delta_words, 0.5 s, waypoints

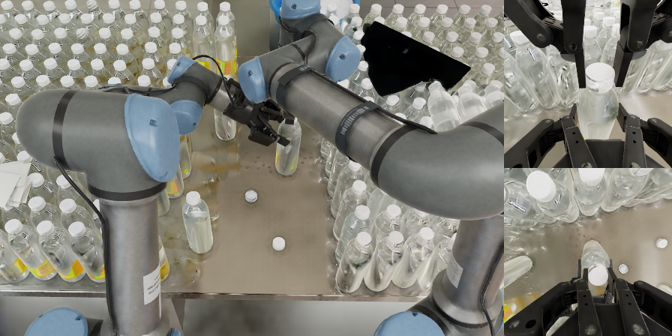R 93 863 795, 1 100 -1, -17 -1 -99, 30. L 88 931 796, 83 53 -16, -19 0 -98, 57. Camera 1077, 0 80 59, 100 0 0

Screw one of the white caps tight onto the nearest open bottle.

R right 0 tipaway 0 open 21 L right 0 open 31
